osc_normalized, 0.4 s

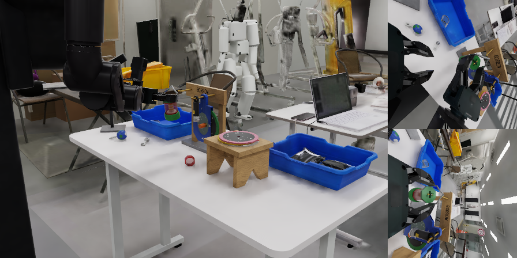R 457 81 220, 95 20 -23, 21 -98 0, 66. L 323 167 158, 46 -32 -83, -57 -82 0, 46. Camera -436 -1059 540, 64 71 -30, 75 -67 -1

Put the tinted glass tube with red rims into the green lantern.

[0.209, -0.006, -0.022, 0.011, 0.001, -0.015, 0.53, 0.000, 0.000, 0.000, 0.000, 0.000, 0.000, 0.12]
